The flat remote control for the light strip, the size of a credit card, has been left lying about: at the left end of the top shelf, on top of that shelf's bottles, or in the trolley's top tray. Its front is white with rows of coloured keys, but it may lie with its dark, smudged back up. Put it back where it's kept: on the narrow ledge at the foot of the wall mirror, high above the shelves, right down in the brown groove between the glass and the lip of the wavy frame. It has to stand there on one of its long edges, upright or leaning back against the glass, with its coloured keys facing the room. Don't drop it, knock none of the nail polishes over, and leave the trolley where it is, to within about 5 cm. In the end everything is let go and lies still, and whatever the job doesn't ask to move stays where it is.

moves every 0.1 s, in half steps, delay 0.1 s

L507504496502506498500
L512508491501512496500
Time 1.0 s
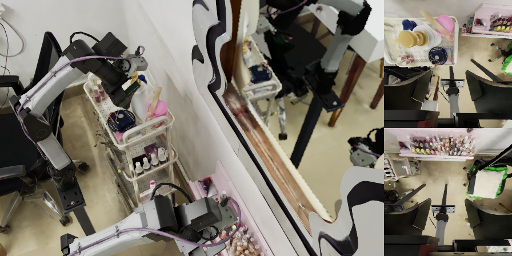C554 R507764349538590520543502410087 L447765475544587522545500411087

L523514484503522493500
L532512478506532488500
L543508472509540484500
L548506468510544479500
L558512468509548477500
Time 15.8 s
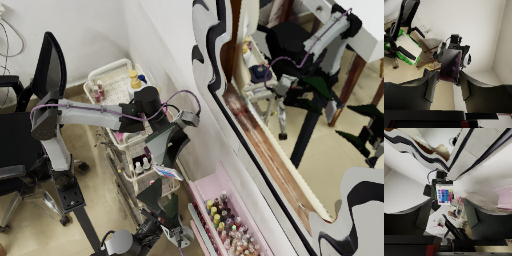C554 R489750381557477579548587491081 L485750399539496408460409487054

R498478498505502495500
R498482498 L500504500
R498488498 L500504500
R500496498 L500504500
L500504500
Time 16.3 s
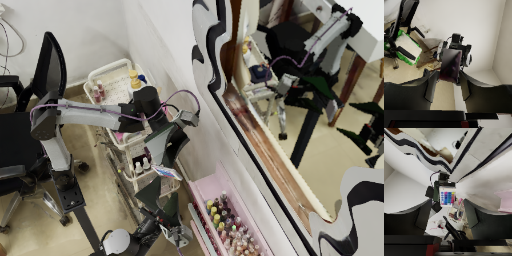C554 R489747381557473577550586493081 L484749399538495408459410487054

L500504500
L500504500
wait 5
R507500513498498502500
R516498523499496504500
R522498526497496505500
R524498525
R519496518498500502500
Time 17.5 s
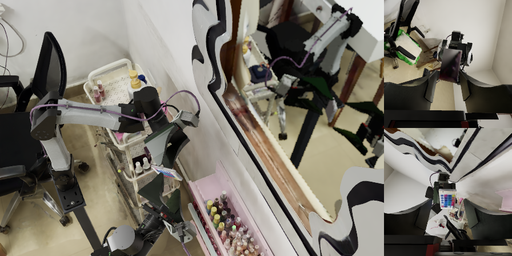C554 R491747384556476579547588493081 L484750399539496408459409487054

R514490515
R514488515
R510492510
R511494512
R511492512
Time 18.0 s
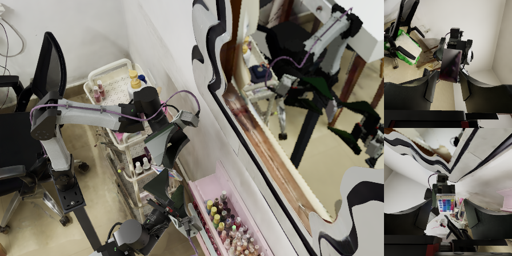C554 R493747387556477580546589493081 L484750399539496408459409487054

R511490512
R510492508
R507494505
R505492503
R503492503
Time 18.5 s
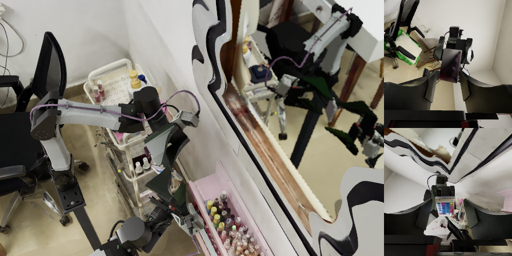C554 R495746388556478579545589493081 L484750399539496408459409487054

R502492502
R502494502
R502496502
hold
hold
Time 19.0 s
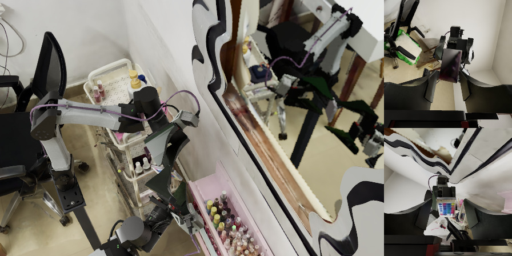C554 R495745389556476579546588494081 L484750399539496408459409487054

hold
hold
hold
hold
R500500500500500502460
